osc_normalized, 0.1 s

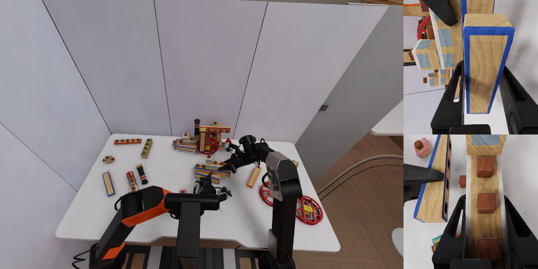R 369 -121 93, 2 79 -62, 90 -28 -33, 32. L 316 -69 75, 89 -27 -35, -39 -9 -92, 31. Camera -100 -13 808, 70 -1 -72, 3 -100 4

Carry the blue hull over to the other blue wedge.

[0.000, 0.000, 0.000, 0.000, 0.000, 0.000, 0.99, 0.008, -0.007, 0.000, -0.004, -0.004, 0.000, 1.00]
